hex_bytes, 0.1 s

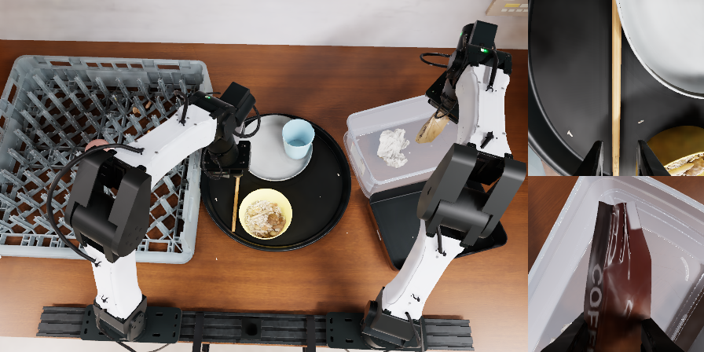R 403 761 495, 27 93 25, 69 0 -72, 30. L -78 832 375, 10 99 -2, 99 -10 -5, 23. Camera 912, -1 92 40, 100 1 0

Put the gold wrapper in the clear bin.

807805803800800800BD78047FC7FD800800800C1C
